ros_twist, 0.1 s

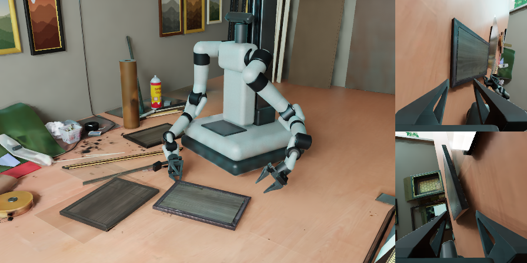R 399 70 41, 29 89 -36, -12 -34 -93, 58. L 227 453 111, 69 -34 -64, 42 -53 74, 50. Camera 1256 1504 883, -52 -78 -34, -83 56 0

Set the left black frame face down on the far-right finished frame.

right_twist: {linear: {x: 0.015, y: 0.030, z: 0.005}, angular: {x: 0.07, y: -0.03, z: -0.01}}
right_gripper: {position: 0.060}
left_twist: {linear: {x: 0.000, y: 0.000, z: 0.000}, angular: {x: 0.00, y: 0.00, z: 0.00}}
left_gripper: {position: 0.050}
